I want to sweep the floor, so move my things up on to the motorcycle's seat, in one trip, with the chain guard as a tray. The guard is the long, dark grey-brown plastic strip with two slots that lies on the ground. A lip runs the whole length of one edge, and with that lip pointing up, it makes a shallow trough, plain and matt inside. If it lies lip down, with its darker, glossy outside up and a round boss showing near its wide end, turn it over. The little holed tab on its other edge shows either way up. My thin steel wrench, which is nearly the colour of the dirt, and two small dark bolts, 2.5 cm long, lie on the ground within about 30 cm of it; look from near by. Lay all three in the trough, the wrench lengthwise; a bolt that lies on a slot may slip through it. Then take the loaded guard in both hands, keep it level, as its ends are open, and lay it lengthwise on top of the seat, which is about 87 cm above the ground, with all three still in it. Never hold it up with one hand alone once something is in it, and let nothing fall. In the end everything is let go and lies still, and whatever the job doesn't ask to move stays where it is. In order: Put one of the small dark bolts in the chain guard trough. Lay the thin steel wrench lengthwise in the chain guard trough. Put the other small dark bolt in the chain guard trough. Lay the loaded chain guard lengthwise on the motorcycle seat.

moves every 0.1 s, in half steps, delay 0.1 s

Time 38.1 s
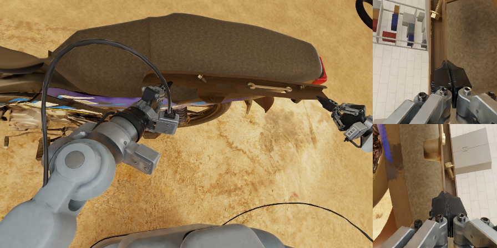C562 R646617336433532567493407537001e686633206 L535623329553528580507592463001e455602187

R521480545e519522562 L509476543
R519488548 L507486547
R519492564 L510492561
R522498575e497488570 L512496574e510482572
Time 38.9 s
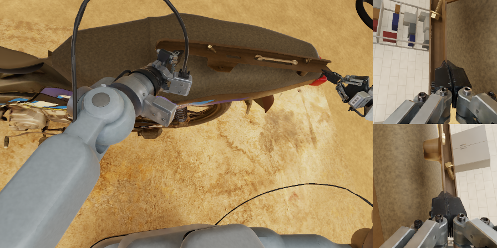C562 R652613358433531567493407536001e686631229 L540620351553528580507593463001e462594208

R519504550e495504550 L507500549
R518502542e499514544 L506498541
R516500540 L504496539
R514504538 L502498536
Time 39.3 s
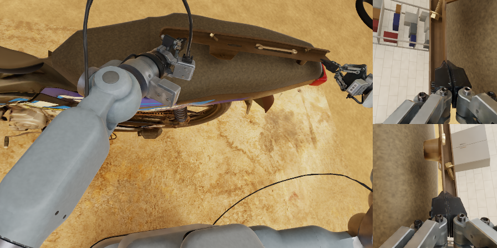C562 R654614368432531567493407536002e684629240 L542620361553528580507593463001e466592218

R513502532 L501496530
R513502526e499512526 L501496524
R512502521e504518523 L500496520
R510502517 L500496518e496504518
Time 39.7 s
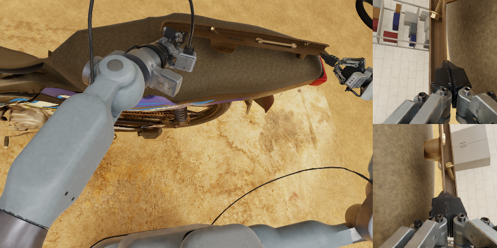C562 R655614374433531567493407536002e682628246 L543621367553528580507593463001e467592223

R510502517 L500496516e494506515
R510502517502502500500 L498496516
R508502517e500510516 L498496516
R509502511e503514512 L499498512
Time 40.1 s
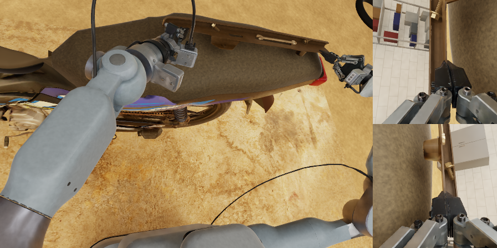C562 R655614377433531567493407535001e682628249 L544620370553527580507593464001e467592226

R508502505 L498498504
R508502501 L496498502
R508502501 L496498502
R506502501 L496498502
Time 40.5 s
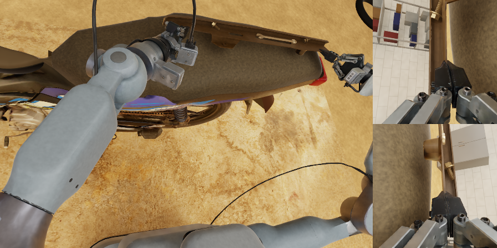C562 R656614378433530567493407535002e682630250 L544620371553527580507593464001e468593227

R506502501 L496498502
R506502501
R506502503
R506502503
R506502501
R504500500
R504500500
R504500500
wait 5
R505518507502500500500 L499516506504498500500
R507532511506500501500 L501530512506498501500
R507544511 L501544512504498502500
R503538506502500500500e519538496 L497536510
R502526504e518538498 L495526510502498500500
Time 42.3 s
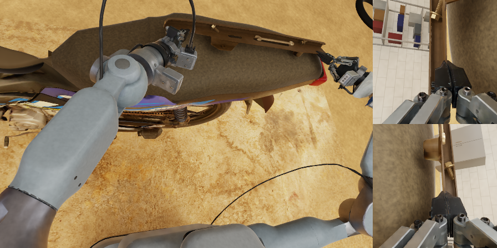C562 R657618379433528568494406532002e684633250 L545624372553524581506594468001e468593229

R498520502502500502500 L493522507
R498518502 L491520507
R498518500 L491518505502498500500
R498516500502500500500 L491518505
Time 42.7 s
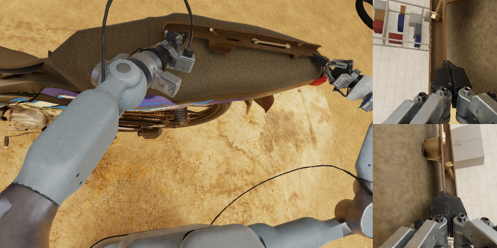C562 R657623380433526569494405531002e686639249 L546628373553523581506595469001e468593230

R498518502e510526501 L494520503
R498514500e508524505 L494516503
R498506500 L492508503
R498506500 L492508503
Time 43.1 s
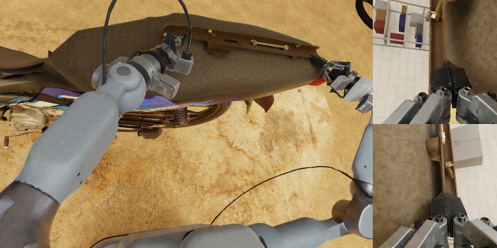C562 R657625380433525570495404529002e688642249 L546630373553522582506595470001e468593231

R498506500 L494506503
R498506500 L494506503
R498506500 L494506503
R500506500 L494506503
R500506500 L494506503
R500506500 L494504501
R500506500 L494504501
R500506500 L494504501
R500504500 L494504501
R500504500 L494504501
R500504500 L494504501
R500504500 L494504501
L494502501
L494502501
L494502501
L494502503
L494502501
R500504500500500500525 L494502501500498500519
R500504500500500500525 L494502503500498500519
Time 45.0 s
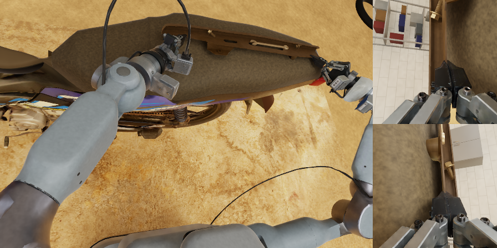C562 R657625380433525570495405529004e688643249 L545631373553523582506595470003e468593231

R496500500500498500518 L500500500500500500514
R492504499498498498506 L511498495
R494508499 L511500495
R494508499 L506500497
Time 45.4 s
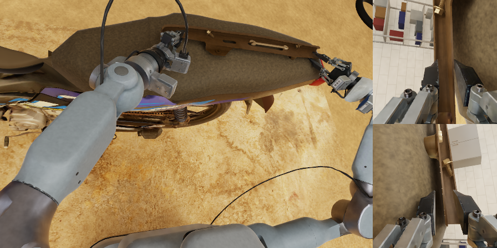C562 R658624380433524570496404529023e688643249 L543631374552523583506595470019e468593231

R494508499 L504500498
R508508485 L490500481
R524508468 L478500461
R533502457 L471496451
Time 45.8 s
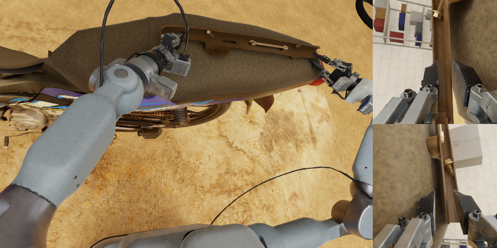C562 R660625378433525570496405530023e689644248 L543631371552522582506595470019e467594229

R529496451 L476496445
R516480443 L488484440
R505458438 L501474438
R495442437508496501500 L507468438e478510445
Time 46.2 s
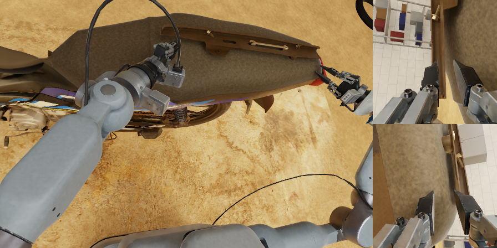C562 R667626368434528570495406533025e691649243 L539628360552523582506595470019e462594218

R493454455506496501500e507520489 L505478456e478512463
R494462461 L506482462
R492462463 L504484464
R494464465506498501500 L504482466
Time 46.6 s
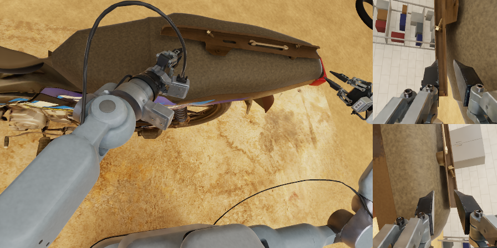C562 R668620359433527569495405532025e693653240 L540623351552523582506595470019e459596210

R493468471506498501500 L503486474
R492472477 L502490480
R492474481 L502492484
R492476481 L501494486
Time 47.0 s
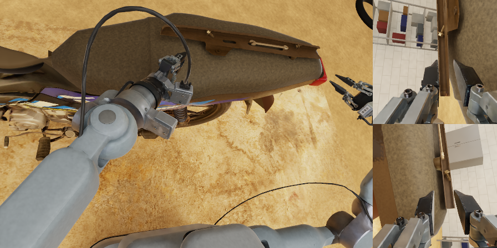C562 R668617355433526569495405531025e693655239 L541620346552522582506595470019e458596205

R494476483 L501494486
R494476483 L500494486
R494476483 L500494486
R493478487 L501496492
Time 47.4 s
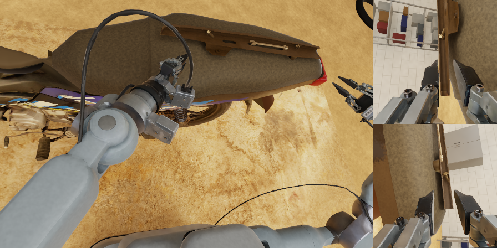C562 R669616352433527569495405531025e694655239 L541619344552522582506595470019e458597202

R491482493
R490484495
R490484495
R492484495
R492484495
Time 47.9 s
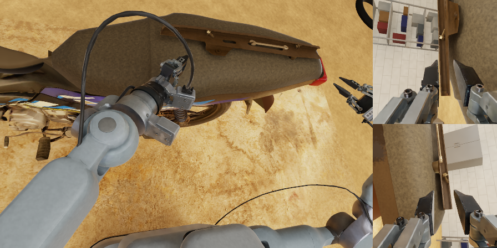C562 R668615351433526569495405531025e694655238 L542619343552522582506595470019e458597202

R494488497
R494492497
R496496498
hold
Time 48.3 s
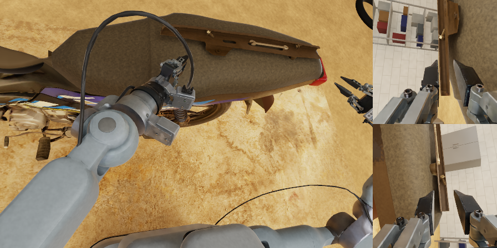C562 R668614351433525569495405530025e694655238 L542619343552523582506595470019e458597202

hold
hold
hold
hold
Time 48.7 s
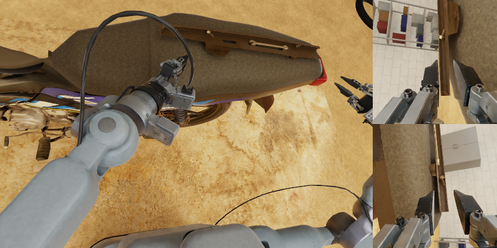C562 R668613350432525569495405530025e694655238 L542619343552523582506595470019e458597202

hold
hold
hold
hold
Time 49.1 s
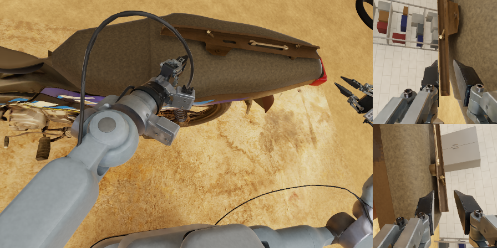C562 R668613350432525569495405530025e694655238 L542619343552523582506595470019e458597202

hold
hold
hold
hold
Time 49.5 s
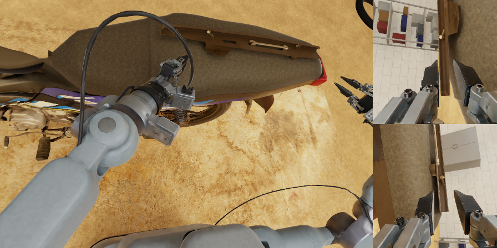C562 R668613350432525569495405530025e694655238 L542619343552523582506595470019e458597202

done
